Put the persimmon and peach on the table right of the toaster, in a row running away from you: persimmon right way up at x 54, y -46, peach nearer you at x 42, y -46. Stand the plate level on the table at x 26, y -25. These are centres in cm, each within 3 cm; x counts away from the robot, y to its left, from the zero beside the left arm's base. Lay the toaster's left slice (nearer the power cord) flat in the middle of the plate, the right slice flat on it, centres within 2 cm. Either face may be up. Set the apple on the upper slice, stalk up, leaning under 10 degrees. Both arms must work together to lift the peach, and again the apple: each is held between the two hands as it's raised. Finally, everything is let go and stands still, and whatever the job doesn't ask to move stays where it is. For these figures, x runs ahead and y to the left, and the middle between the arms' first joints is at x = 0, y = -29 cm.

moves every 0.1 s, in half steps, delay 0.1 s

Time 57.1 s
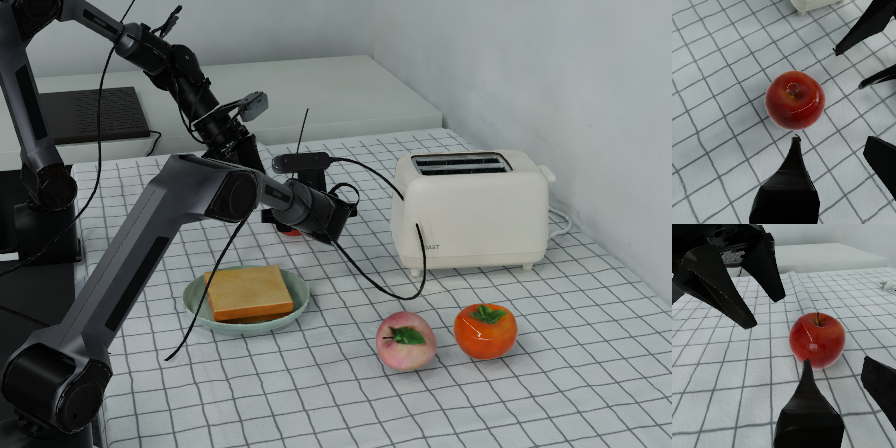C525 R485657610482535592598502518047 L466653626551584481468498405059

L518516550521562516500
L518516550519562515500
L518516548517562515500
L516516548517562515500
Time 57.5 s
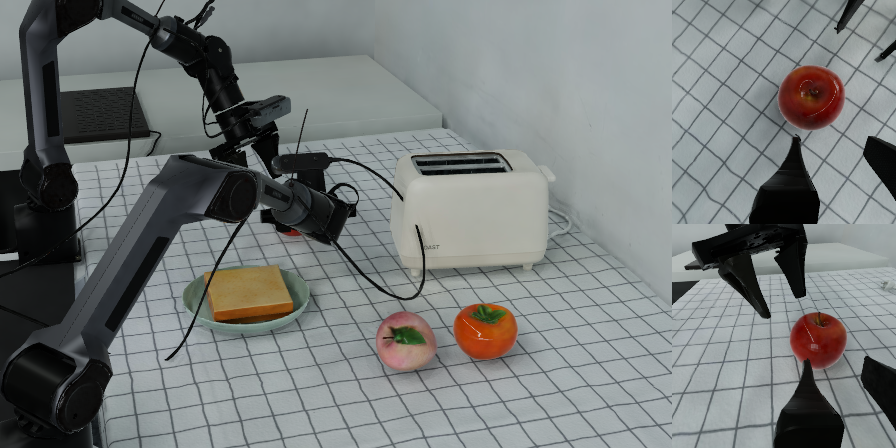C525 R485658610482535592598502519047 L471655634536590476437505423059

L514516547516562517500
L508512533512542511500
L501506519504520507500
L500502508501506504500
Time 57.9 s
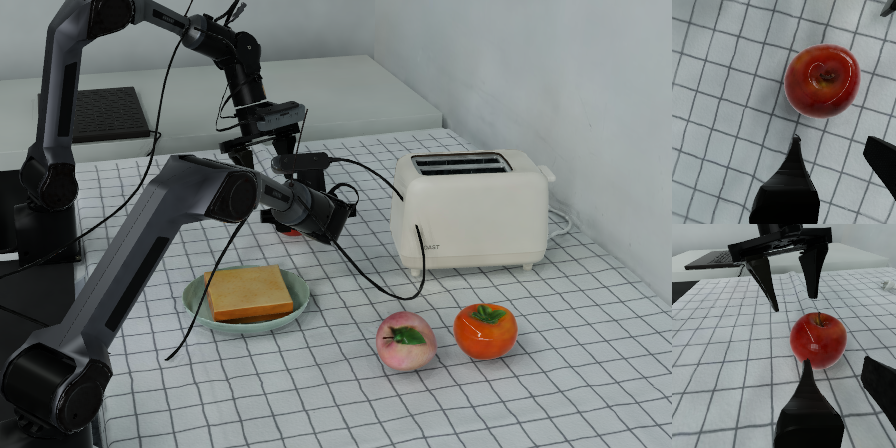C525 R485658610482535592598502519047 L473658641522594475416505446059

L503500505
L503500505
L503502503
L501502502
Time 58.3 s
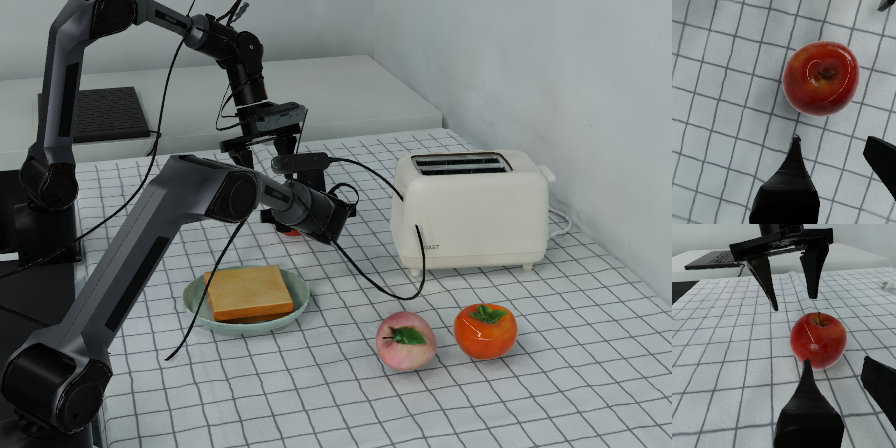C525 R485658610482535592598502519047 L473658641521594474415505447059

hold
hold
hold
hold
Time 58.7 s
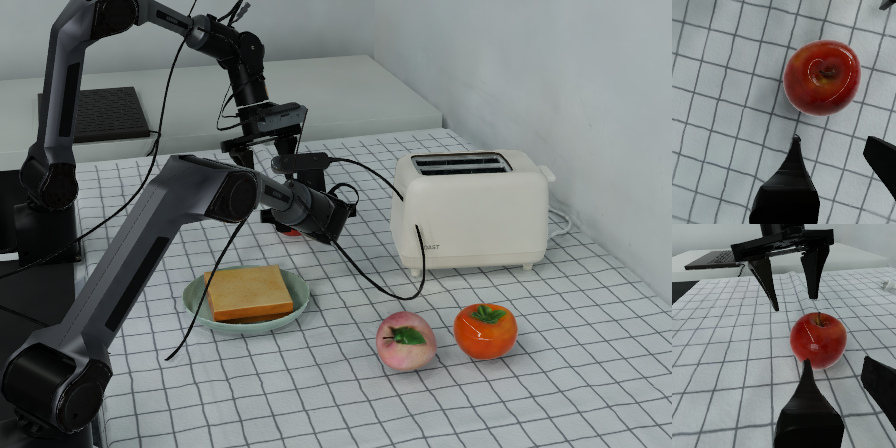C525 R485658610482535592598502519047 L474658641521594474415504447059

R499520510 L510520494
R499540520 L519540491
R497556526 L526556488
R497564528 L531564485
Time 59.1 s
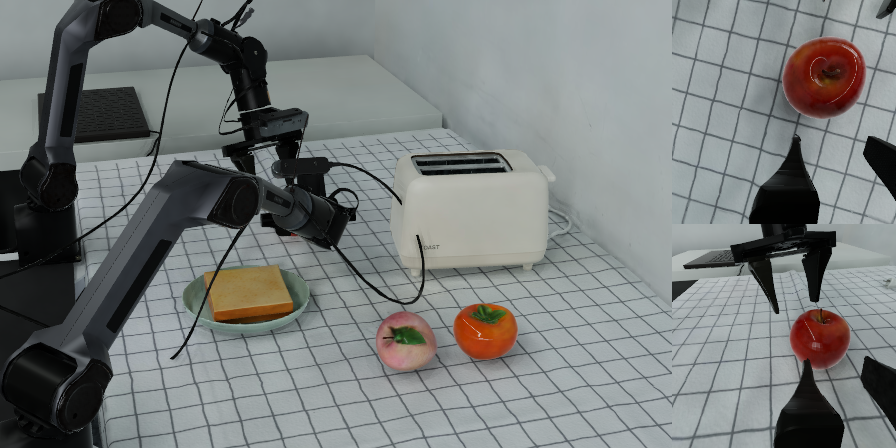C525 R485661612481534592598502519047 L474661641519595474415503448059

R499544527 L524548479
R498526524 L517532475
R499508520 L512516476
R497500518 L509510475
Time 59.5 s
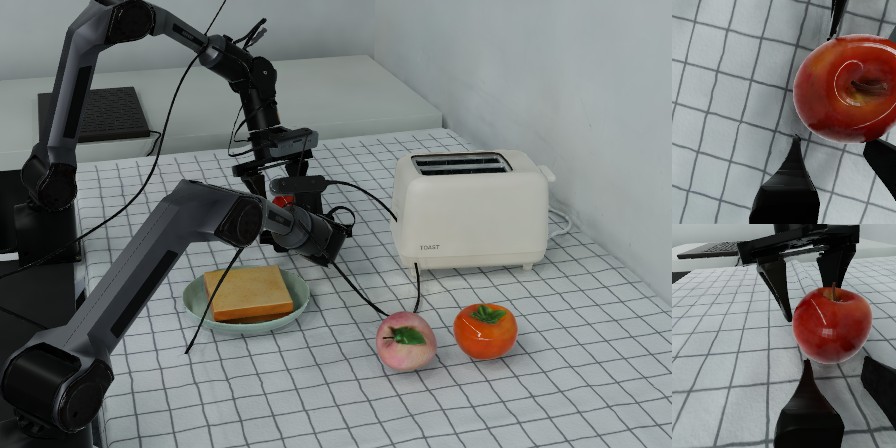C525 R483669616481534592598502520047 L478668638520595475415504448059

R498500516 L508506479
R498502514 L505506481
R500504508 L504504486
R501504504 L503504488
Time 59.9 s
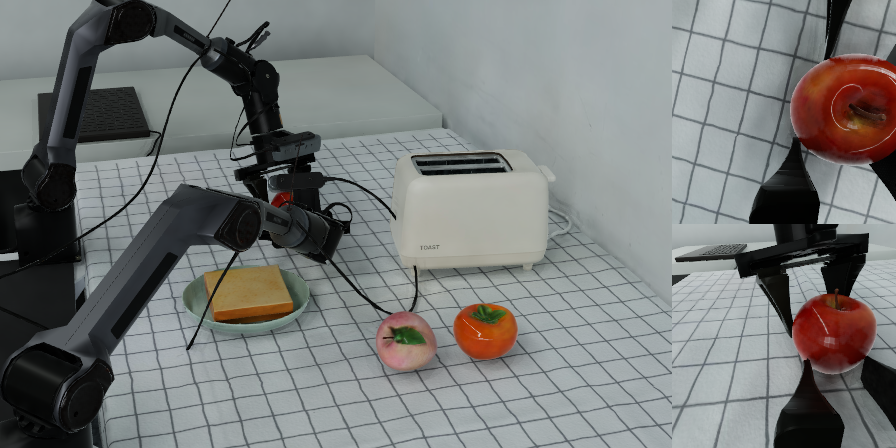C525 R483668619482534592598502519047 L479669636520595475415504448059

R498504501 L501504490
R498504501 L501502490
R498504501 L501502490
R498504501 L501504490
